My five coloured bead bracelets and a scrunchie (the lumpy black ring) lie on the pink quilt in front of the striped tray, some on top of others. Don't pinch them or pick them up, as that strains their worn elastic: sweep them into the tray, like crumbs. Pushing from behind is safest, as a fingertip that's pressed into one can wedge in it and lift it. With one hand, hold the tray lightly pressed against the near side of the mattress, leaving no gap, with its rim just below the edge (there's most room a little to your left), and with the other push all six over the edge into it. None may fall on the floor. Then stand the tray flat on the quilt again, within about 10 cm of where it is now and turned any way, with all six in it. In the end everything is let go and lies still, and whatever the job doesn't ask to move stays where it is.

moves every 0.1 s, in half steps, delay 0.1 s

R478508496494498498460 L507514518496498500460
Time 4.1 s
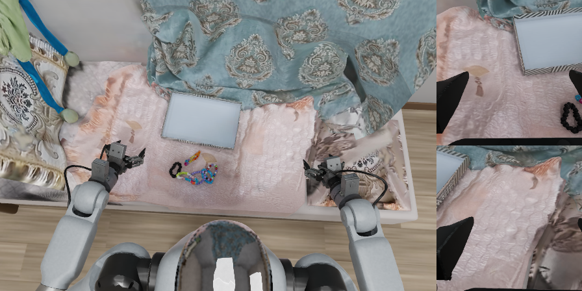C571 R597774332487560579599500516099e617727184 L428776350526559577594503466098e385731207

R453516491490494497460 L515530535492498503460
R431518489488490497460e543474535 L521540547488498503460e462498589
R427520487486490495460e552470546 L522544551486496503476e463492599
R431520485486490495463 L516540547488496505488
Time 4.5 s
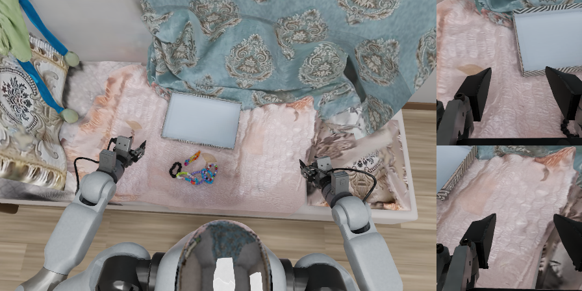C571 R589777330486566573598499519053e622725189 L432782357523563574595502468053e381733218

R429520487486492497475 L518542547488496503495
R429522487486492495490e566452585 L520544551488496503500e500520586
R431520485486490495500e563452592 L520542549488496503500e493500591
R431522485486488495500 L516542549488496505500
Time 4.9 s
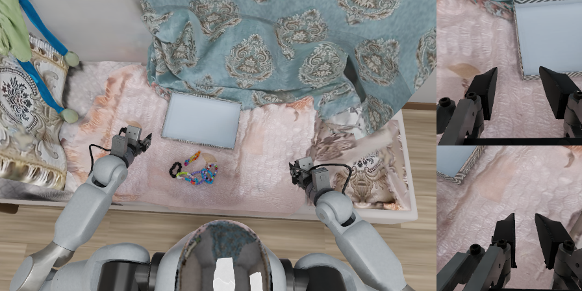C571 R576782328485574565597499524022e632719202 L436790367520570569596501471045e381736236

R429522487486490495500 L518544551486496505500
R431520487486490495500e528486604 L518542549488496503500e501484592
R431520485486490495500e522486611 L512540551488496505500
R431522485486490495500 L512544553486496505500
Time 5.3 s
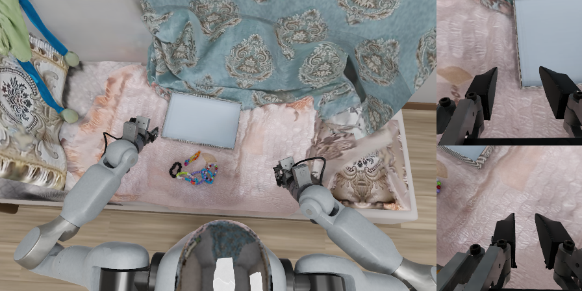C571 R562786325484581556596498529022e638716221 L441798376517576563596501473045e381735254

R433522485486490495500 L516542551488496503500
R439520488486492495500e493506599 L510540547490496505500
R447518492488492495500 L511536539490496505500e519486569
R456516495492494497500 L508528533490496503500e517484561
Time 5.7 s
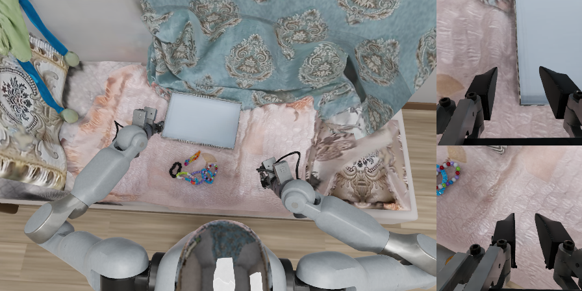C571 R550790323484587546594499535022e638718240 L445806386514581557597500476045e385734269

R466514495494494496500 L504522530494498502500
R475510494494496498500e491496545 L502520522496498502500
R482508497494498498500 L503518514494498502500
R484506499 L503514512e502476532
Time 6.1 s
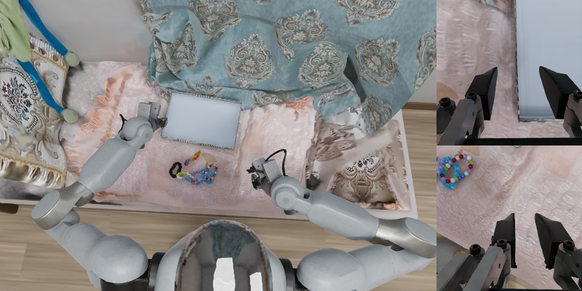C571 R543792322484590541593499538022e635719251 L447810391512584553597501477045e388733278

R484506499498498498500 L501510514e500474530
R486506497496498498500e497482536 L497510510496498502500
R486506497e499474540 L499510510
R490504499498498498500 L503510512
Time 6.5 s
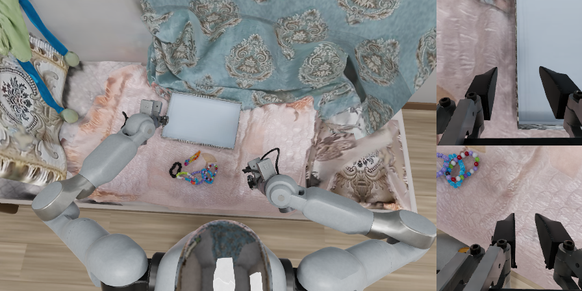C571 R540793321484591539592499538022e634720256 L447812393511585552598501478045e389729283

R490506497 L501510508498500502500e500472526
R496502500 L500506504e498470522
Re501486514 L494498504
Re501486512 L494502500
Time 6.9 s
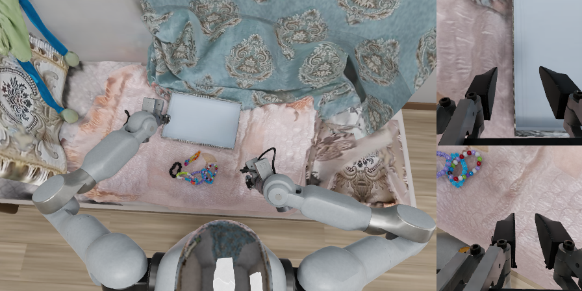C571 R538794321484591538592499539022e633718260 L448813395511585551598501478045e390727287

L496502498
L496502498
L496502498
hold
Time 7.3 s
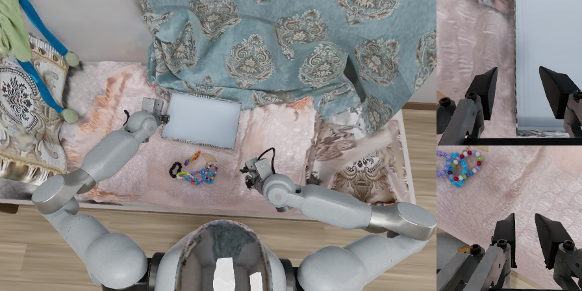C571 R538794321485591538592499539022e633717261 L448813395510585551598501478045e390727287

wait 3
L503524514500500500490
L506548530500500500490
L505560534498500500480
L497556534498498500485e533496540
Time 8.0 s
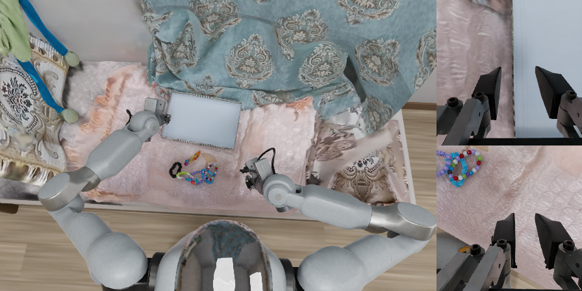C571 R538794321485591538592499539022e634717261 L450819398511585551597501477034e394729290

L495550534500498502490e531492538
L494546533
L497528518500500502477
L492510507500498500477
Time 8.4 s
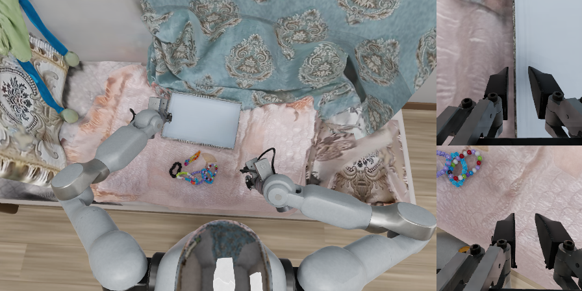C571 R538794321485591538592499539022e634717261 L450829404511586550597501477018e400729296

L496498504500498500487
hold
hold
hold
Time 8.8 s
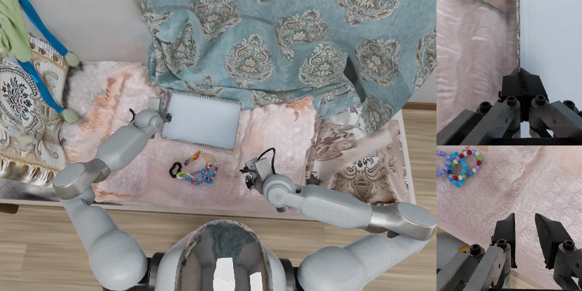C571 R538794321485591538592499539022e634717261 L449830404510586550598501478002e400729296

L500478500
L500460498
L502442498
L508434497e472456502
L510440497e474454506
